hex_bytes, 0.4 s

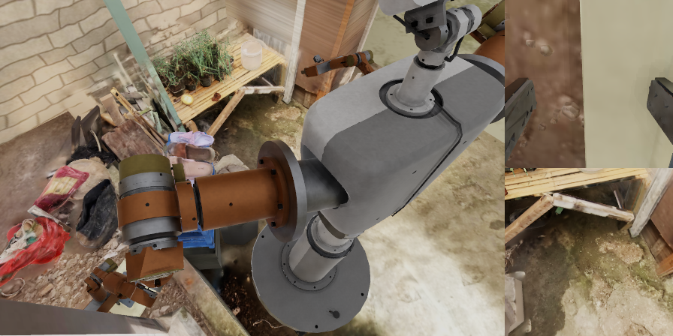R 283 926 1092, -38 68 63, 87 2 50, 84. L -562 1254 72, -12 97 -22, 46 25 85, 52. Base. Camera 1300, 0 86 50, 100 0 0

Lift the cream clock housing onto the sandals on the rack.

80080080080080080000980E9647A1812801828613800800804
